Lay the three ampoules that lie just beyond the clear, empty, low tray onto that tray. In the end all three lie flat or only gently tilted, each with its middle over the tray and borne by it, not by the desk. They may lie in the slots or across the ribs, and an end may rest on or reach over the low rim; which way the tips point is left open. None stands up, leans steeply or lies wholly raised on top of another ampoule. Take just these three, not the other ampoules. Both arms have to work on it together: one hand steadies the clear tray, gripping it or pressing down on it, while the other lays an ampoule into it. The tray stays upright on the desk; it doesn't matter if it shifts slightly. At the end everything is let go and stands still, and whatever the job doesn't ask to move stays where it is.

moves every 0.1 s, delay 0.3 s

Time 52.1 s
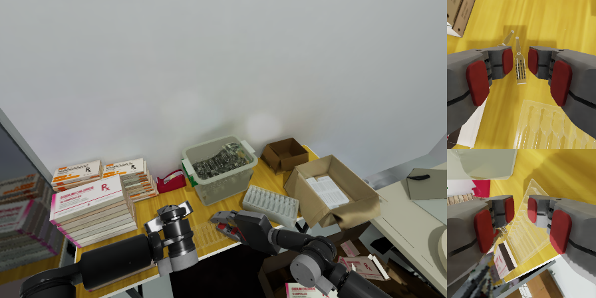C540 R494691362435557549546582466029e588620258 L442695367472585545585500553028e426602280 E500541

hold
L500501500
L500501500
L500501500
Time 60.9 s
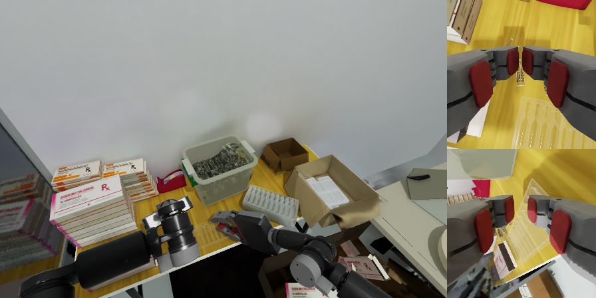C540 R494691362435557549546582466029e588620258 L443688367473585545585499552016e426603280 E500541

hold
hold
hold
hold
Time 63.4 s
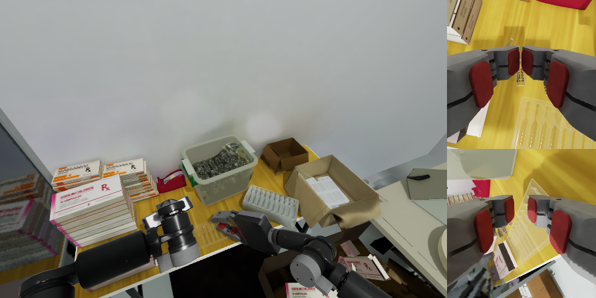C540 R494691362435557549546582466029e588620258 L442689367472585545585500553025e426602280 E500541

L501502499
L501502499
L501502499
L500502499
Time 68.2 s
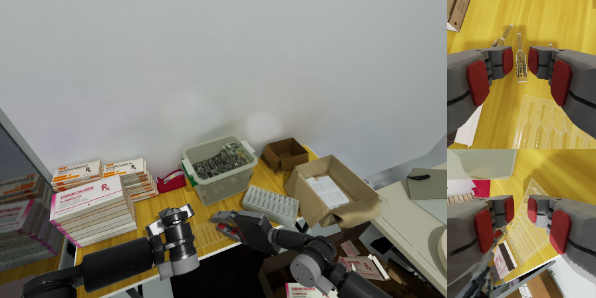C540 R494691362435557549546582466029e588620258 L444697366472585545585500552030e427602279 E500541

hold
hold
L501501500500500500493
L501502500500500500493
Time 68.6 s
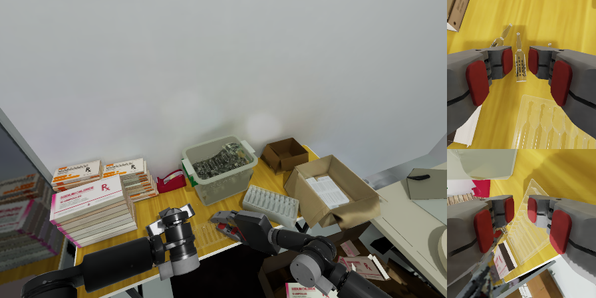C540 R494691362435557549546582466029e588620258 L444697366473585545585500552029e427602279 E500541

L500502500500500500493
L500502500500500500495
hold
L500501500
hold
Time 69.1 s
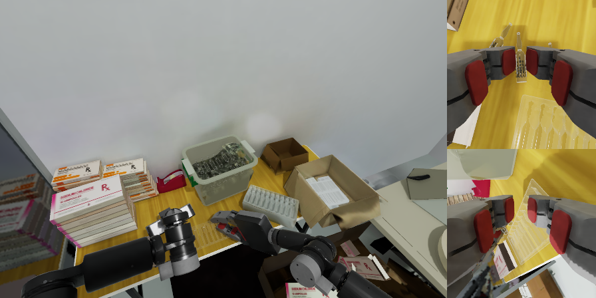C540 R494691362435557549546582466029e588620258 L444698366473585545585500553016e427602279 E500541

hold
hold
hold
hold
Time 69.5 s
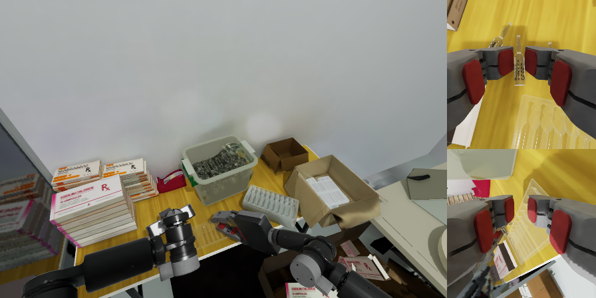C540 R494691362435557549546582466029e588620258 L444698366473585545585500552017e427602279 E500541

hold
L500496500
L500491500501500500500
L500486500
L500483500
L501483501
L501484500
L500491500
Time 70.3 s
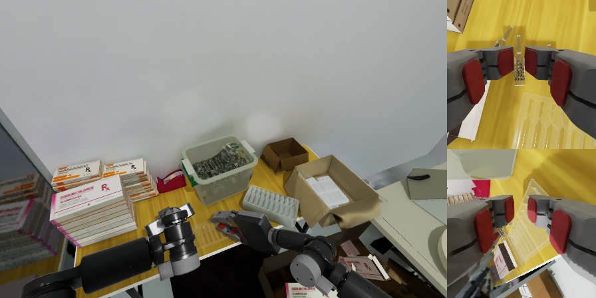C540 R494691362435557549546582466029e588620258 L444694365473585545585500553017e426603279 E500541

L500498500
hold
hold
hold
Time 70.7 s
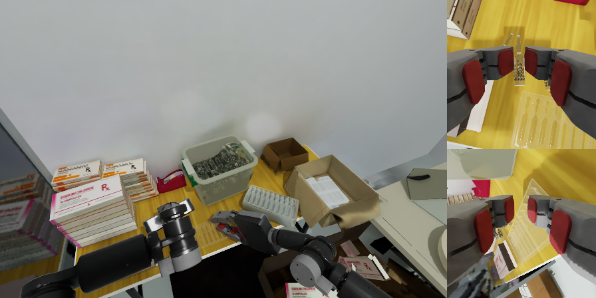C540 R494691362435557549546582466029e588620258 L444689365473585545585499552017e426603279 E500541

L506498499500501499500
L511496498501502498500
L511496498
L511498497500502499500
L512497496500502499500
L513497496501502499500
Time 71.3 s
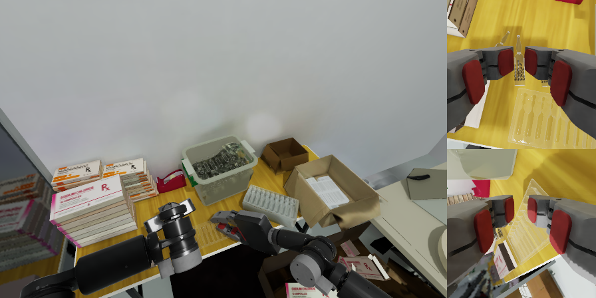C540 R494691362435557549546582466029e588620258 L447688365475585546586498551017e426604278 E500541

L514497496501502498500
L514497496501502498500
L508498498
L508499498500502499500
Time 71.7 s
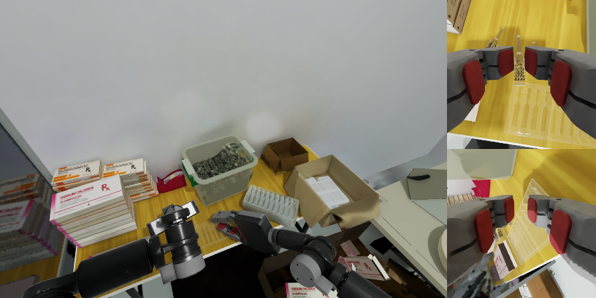C540 R494691362435557549546582466029e588620258 L451687363477585547587496549017e427604277 E500541

L512499497501502499500
L514499496501502498500
L514499496501503498500
L513499496501503498500
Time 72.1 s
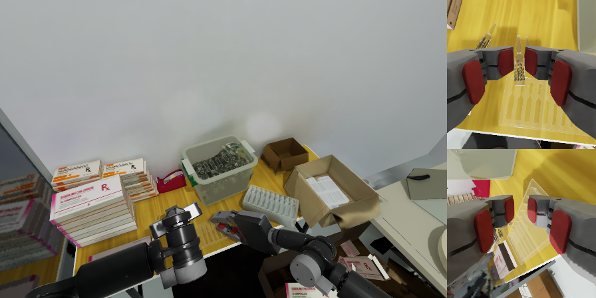C540 R494691362435557549546582466029e588620258 L456686362480585549588494547017e428605275 E500541

L514499496501503498500
L514499496501503498500e506503491
L509500498e506502492
L509501496500501499500
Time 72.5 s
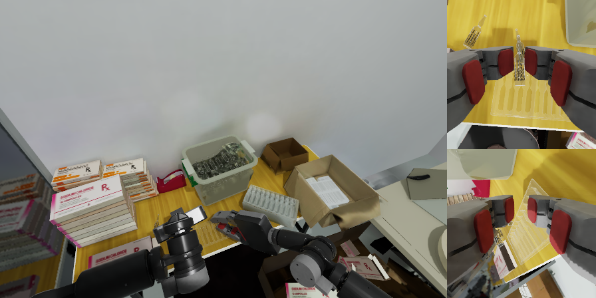C540 R494691362435557549546582466029e588620258 L462685360485585550590491543017e428607273 E500541

L512500497500502499500
L514500496500502498500
L514500496501502498500
L514501496501503498500
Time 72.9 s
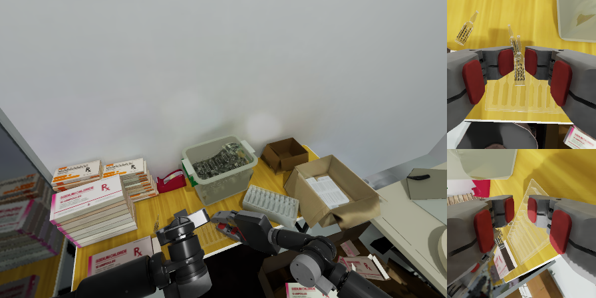C540 R494691362435557549546582466029e588620258 L466685359488585552591489540017e430608271 E500541

L514500496501503498500
L511500497
L511502497501502499500e506502492
L512503497501503498500e504504490
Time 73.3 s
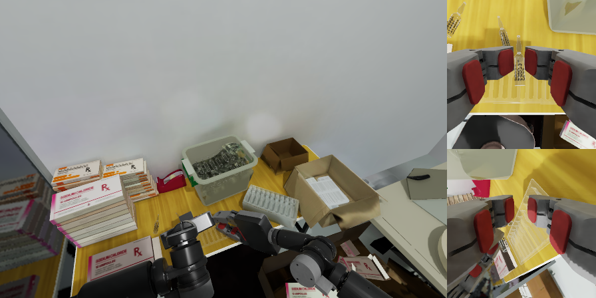C540 R494691362435557549546582466029e588620258 L473685357493584553592485536017e431609269 E500541

L513504495500503498500
L513503495500502498500
L509502497
L505507499
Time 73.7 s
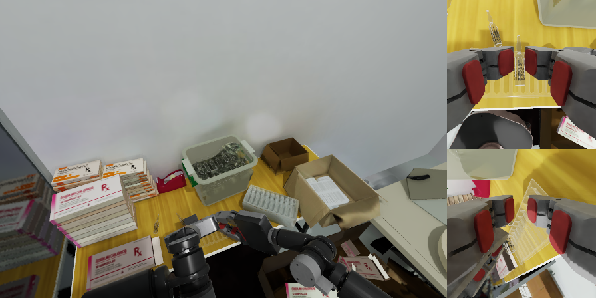C540 R494691362435557549546582466029e588620258 L477686356496584554593483533017e431610266 E500541

L504512499
L503513499
L501511500
L500509500e502502494
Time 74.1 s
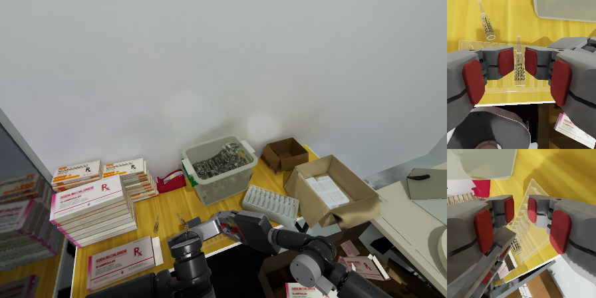C540 R494691362435557549546582466029e588620258 L480688355498584554593482532017e432610266 E500541

L500505500e503502493
L500504498
L500502499
hold
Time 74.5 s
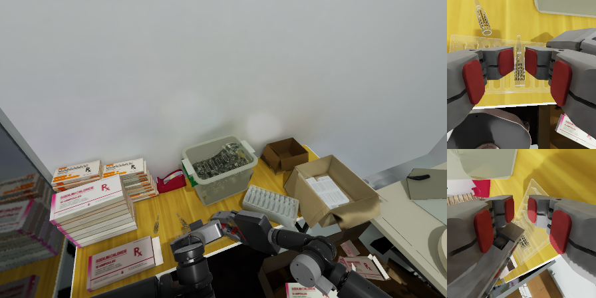C540 R494691362435557549546582466029e588620258 L481692355498584555593482532017e433610265 E500541

L500501500501501500509
L500502500501501500509
L500501500
L500499500
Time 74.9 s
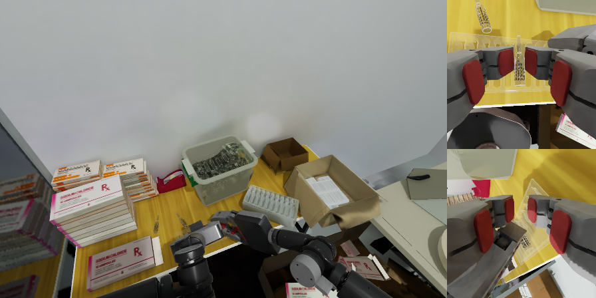C540 R494691362435557549546582466029e588620258 L481693355498584555593481531023e433610264 E500541

L500491500
Re499500499 L500492500e501498503
L501489501
L493480506500500502500
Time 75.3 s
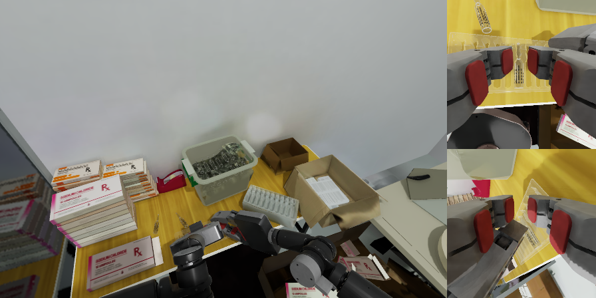C540 R494691362435557549546582466029e588620258 L481691355498583555593482531026e432610264 E500541

L486475511500499503500
L486485511500499503500
L488496509500500502505
L489499508500500503505
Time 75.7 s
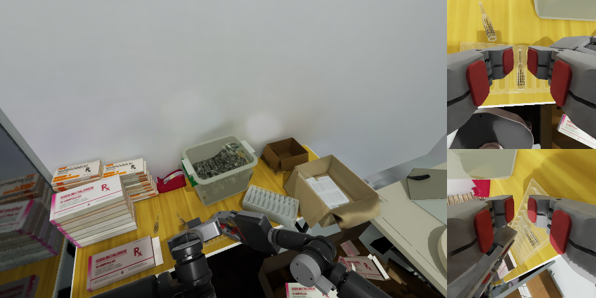C540 R494691362435558549547582466029e588620258 L478685356496583555594484531025e433609265 E500541

L488500508500499503500
L488500509500499503500
L488500509500500503500
L488499508500500503500
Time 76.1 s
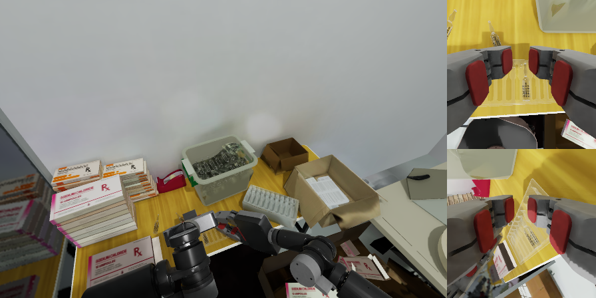C540 R494691362435558549547582466029e588620258 L473683360492583555594488532030e432608268 E500541

L493499505
L493500506500500502500
L490500508
L488500508501499502500
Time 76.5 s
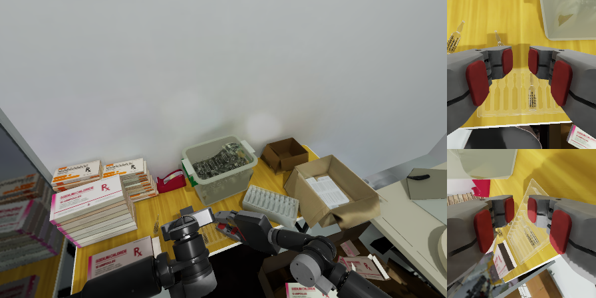C540 R494691362435558549547582466029e588620258 L470683363489583555594491532029e432607270 E500541

L489500507501499503500
L491500506
L492500506500500502500
L492500505
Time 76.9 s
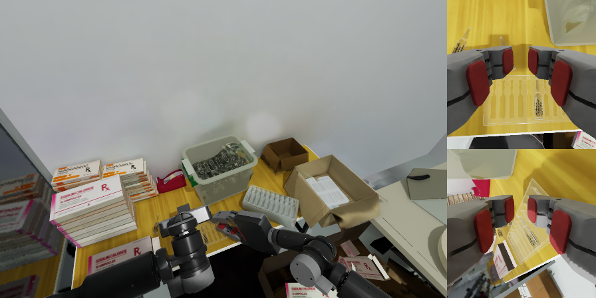C540 R494691362435558549547582466029e588620258 L465683366486582555594495532030e431606272 E500541

L495500504
L497501503500500501500
L496503503
L495504503500500501500
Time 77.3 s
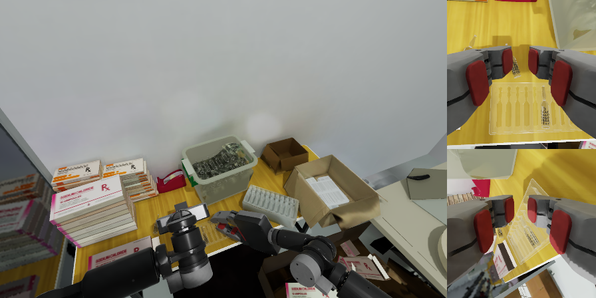C540 R494691362435558549547582466029e588620258 L462683368484582555595496532029e431605273 E500541

L496503503
L496503503500499501500e498496506
L496502503e499496506
L496501503500500502500
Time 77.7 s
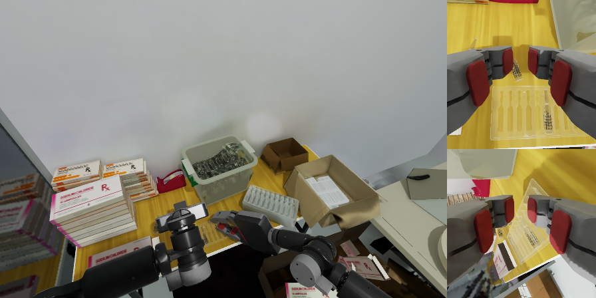C540 R494691362435558549547582466029e588620258 L461684369483582555595497532029e431605274 E500541

L497502502
L497502502
L499501502
L499502501
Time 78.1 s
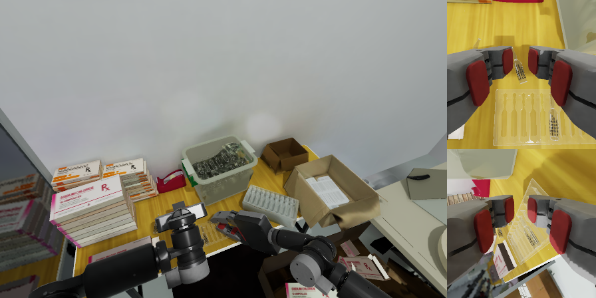C540 R494691362435558549547582466029e588620258 L458686370481582555594500533030e430604276 E500541

L499502500
L499502500
L500502500
L500502500
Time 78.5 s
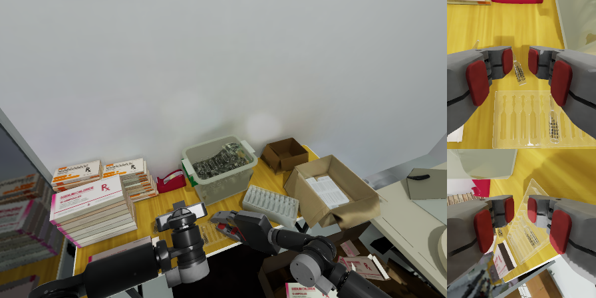C540 R494691362435558549547582466029e588620258 L459686371481581555594499533028e430603276 E500541

L500503500
L500503501
L499502501
L500502500
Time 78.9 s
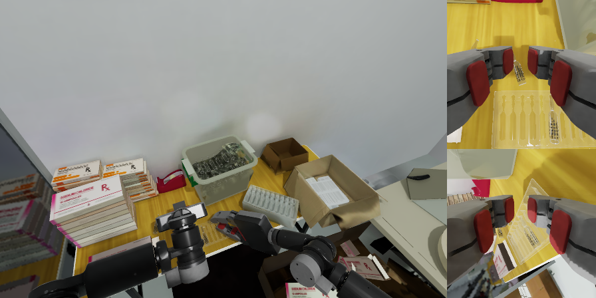C540 R494691362435558549547582466029e588620258 L459687371481581555594499533030e430603276 E500541

L500503500
L500503500
hold
hold
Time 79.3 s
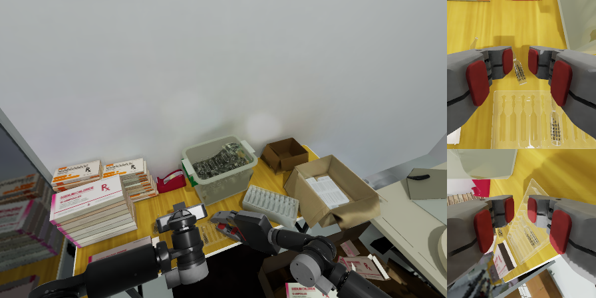C540 R494691362435558549547582466029e588620258 L459689370481582555594499533030e430603276 E500541

hold
hold
hold
hold
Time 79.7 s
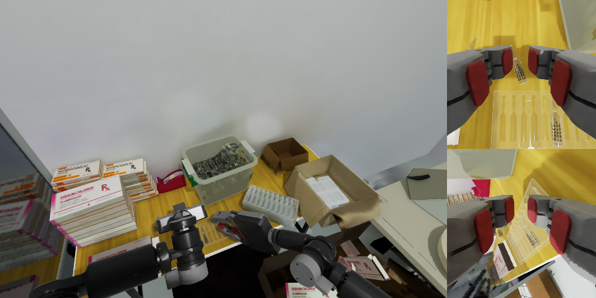C540 R494691362435558549547582466029e588620258 L459689370481582555594499533028e430603276 E500541

hold
L500500500500500500505
hold
hold
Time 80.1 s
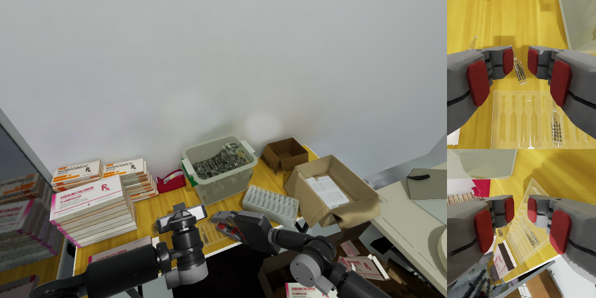C540 R494691362435558549547582466029e588620258 L459689370481582555594499533029e430603276 E500541

hold
hold
hold
hold
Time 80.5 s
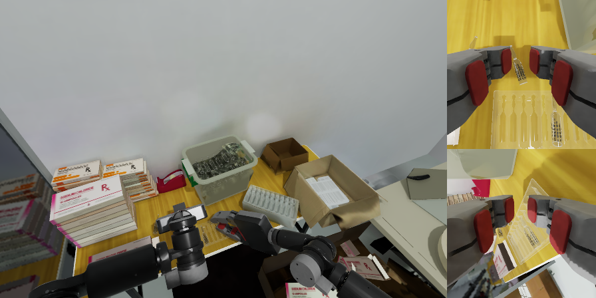C540 R494691362435558549547582466029e588620258 L459689370481582555594499533033e430603276 E500541

hold
hold
L500501500
L500502500
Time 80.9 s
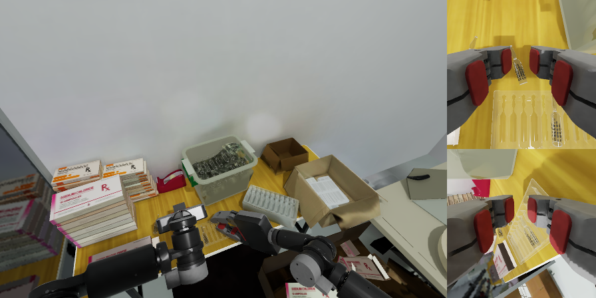C540 R494691362435558549547582466029e588620258 L459689370481582555594499533034e430603276 E500541

L500502500
L499503500
L500503500
L500502500
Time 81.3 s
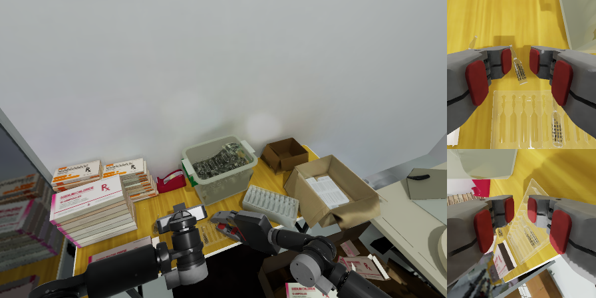C540 R494691362435558549547582466029e588620258 L459690370481582555594499533033e430603276 E500541

L500502500500501501500
hold
L500502500
L499502500
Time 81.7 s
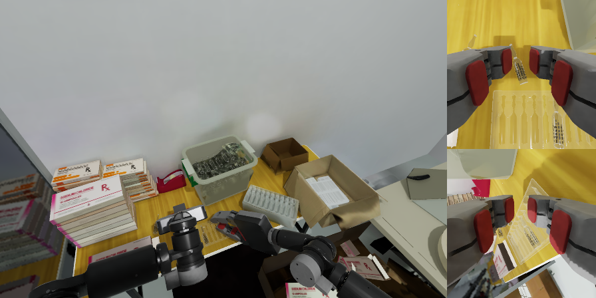C540 R494691362435558549547582466029e588620258 L458691370481582555594500533033e430603276 E500541

L499502500
L500503500
L500503500
L500502500
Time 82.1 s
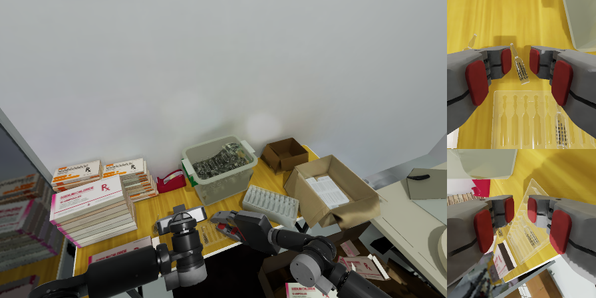C540 R494691362435558549547582466029e588620258 L458691370481582555594500533033e430603276 E500541

L500502500
hold
L500502500
L500502500
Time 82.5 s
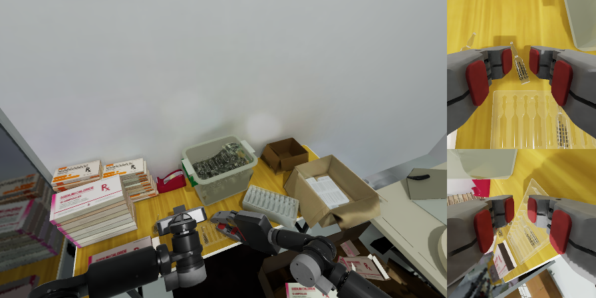C540 R494691362435558549547582466029e588620258 L458693370481582555594500533033e430603276 E500541

L500502500
L500502500
L499503500
L499503500
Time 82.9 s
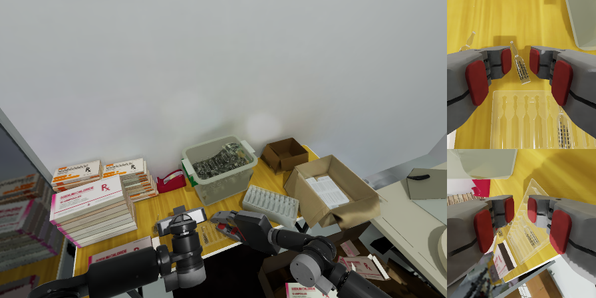C540 R494691362435558549547582466029e588620258 L458693370481582555594500533033e430603276 E500541

L500502500
hold
L500501500
L500502500
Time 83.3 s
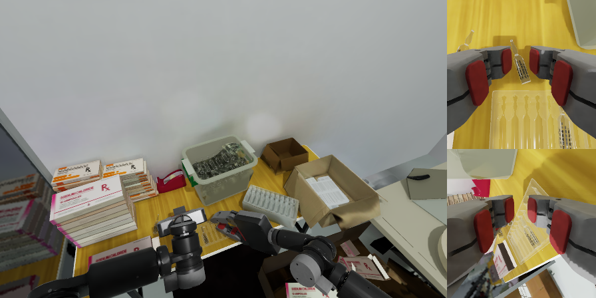C540 R494691362435558549547582466029e588620258 L458695370481582555594500533033e430603276 E500541

L500503500
L500503500
hold
L500501501
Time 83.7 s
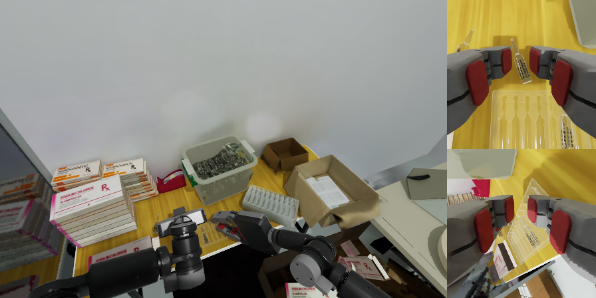C540 R494691362435558549547582466029e588620258 L457695370481582555594500533034e430603276 E500541

L500502501
L500502500
L500502500
hold
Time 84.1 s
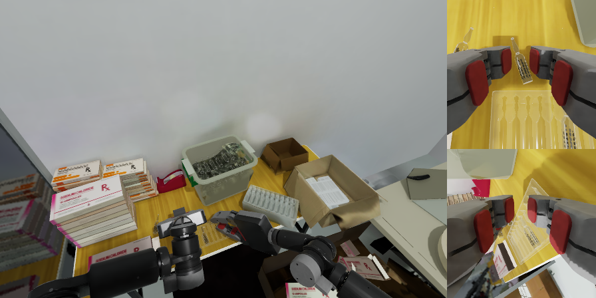C540 R494691362435558549547582466029e588620258 L457696370481582555594501533033e430603276 E500541

L500502500
hold
hold
L500501500
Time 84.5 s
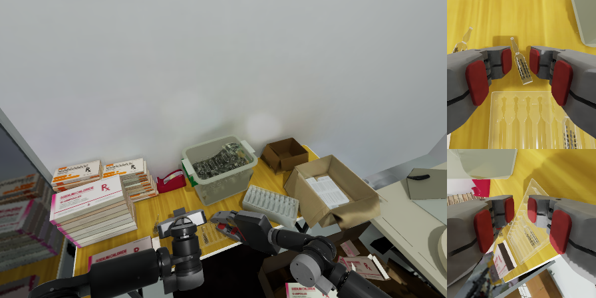C540 R494691362435558549547582466029e588620258 L457697371481581555595501533033e430603276 E500541

hold
L500502500
L500500500
L500500500
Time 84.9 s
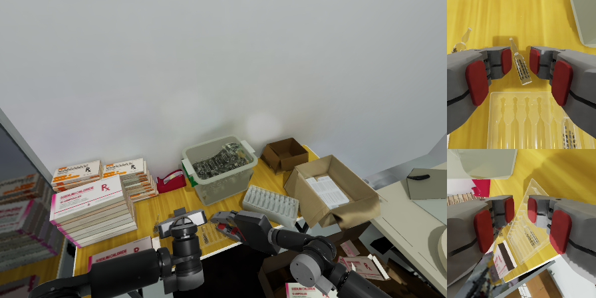C540 R494691362435558549547582466029e588620258 L458697371481581555595501533033e431603276 E500541

hold
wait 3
L500501500500500500492
L501501500500499500492
hold
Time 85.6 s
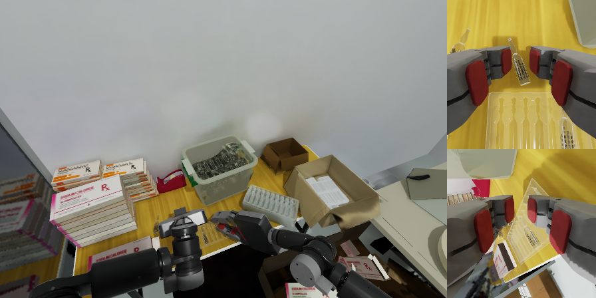C540 R494691362435558549547582466029e588620258 L458697371481581555595500533033e431602276 E500541

hold
L500501500500500500490
L500502499500500500490
L500502500
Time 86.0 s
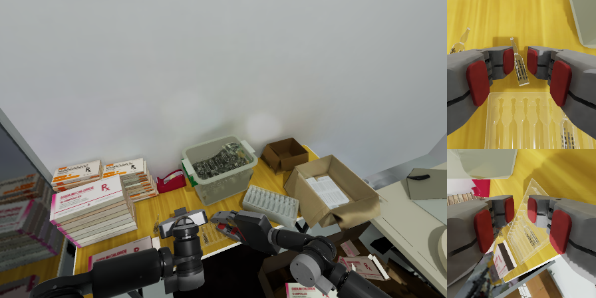C540 R494691362435558549547582466029e588620258 L458697371480581555594501533025e431602277 E500541

L500502500
hold
hold
hold
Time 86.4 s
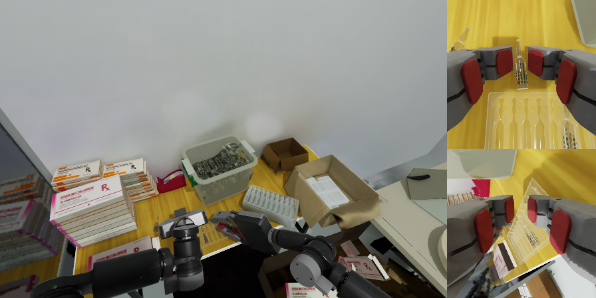C540 R494691362435558549547582466029e588620258 L458697371480581555594500533016e431602277 E500541

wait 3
L500496500
L500491500500501499500
L500486500
L499484499
L501484500
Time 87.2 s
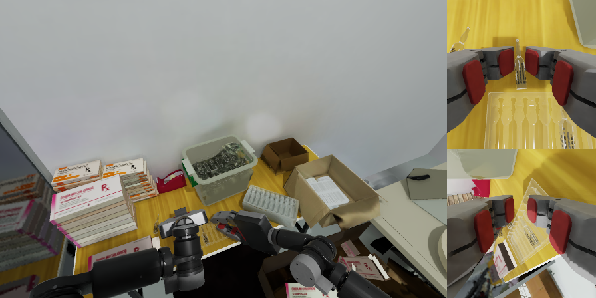C540 R494691362435558549547582466029e588620258 L459695371481581556595500532016e431602276 E500541

L501485500
L500491500
L500498500
hold
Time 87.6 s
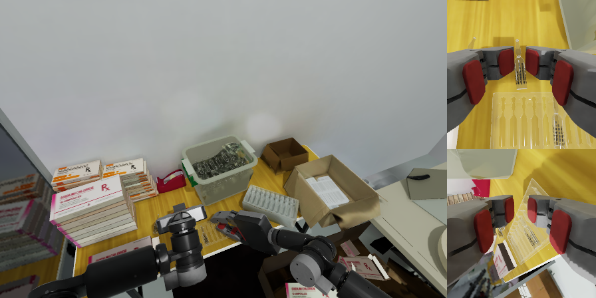C540 R494691362435558549547582466029e588620258 L458688371482581556595499532016e430604276 E500541

hold
hold
R500501499 L503497496
R501502499 L507495492500501499500
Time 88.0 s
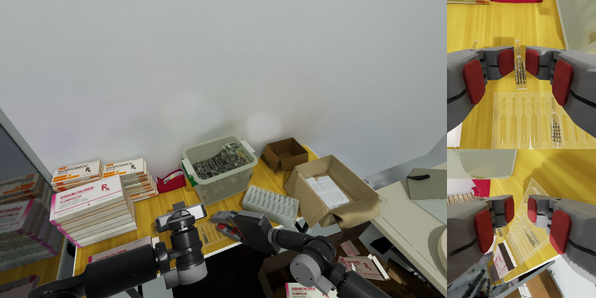C540 R494691362435558549547582466029e588620258 L458688371482581556595499532016e429604276 E500541

R501502499 L507496493
L506497493
L507497491501501500500
L509496490
L509496489500501499500
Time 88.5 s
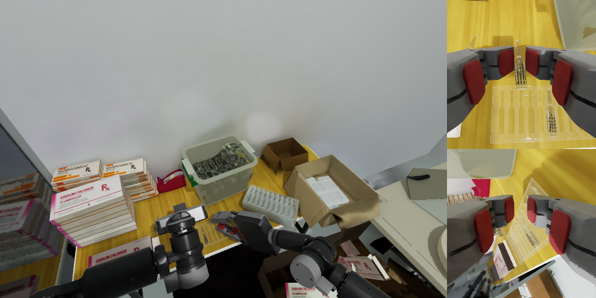C540 R494691362435557549546582466029e588620258 L460687368482582555595499532016e430606274 E500541

L507498492
L507499492500502499500
L509499490
L510500489501502499500
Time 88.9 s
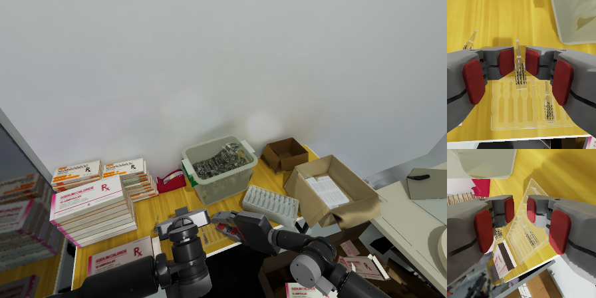C540 R494691362435557549546582466029e588620258 L463685364484581556595498531016e430607271 E500541

L509500489e503507486
L509500489500502499500e505506486
L508500490
L507503491500501499500
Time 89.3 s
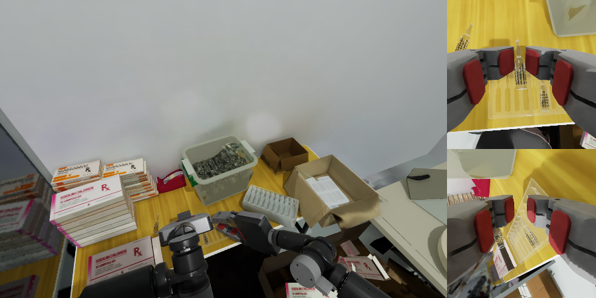C540 R494691362435557549546582466029e588620258 L467684360487581558596496528016e431609268 E500541

L508504491
L508506489500502499500
L508505491
L505509494
